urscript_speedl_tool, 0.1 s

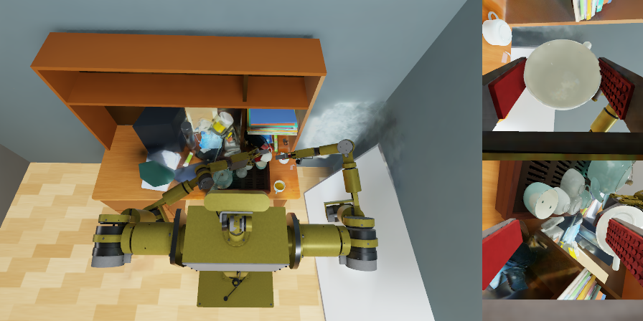R 233 1162 631, -83 54 11, -54 -74 -40, 77. L 148 1123 626, 91 21 37, 20 -98 6, 62. Camera 1349, 2 88 47, 100 -2 0

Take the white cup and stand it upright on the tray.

speedl(in_tool([0.014, -0.157, 0.019, 1.31, 0.63, 0.51]), a=5) # right
rq_move(15) # right
speedl(in_tool([-0.054, -0.066, -0.006, 0.42, -0.35, 1.57]), a=5) # left
rq_move(84) # left
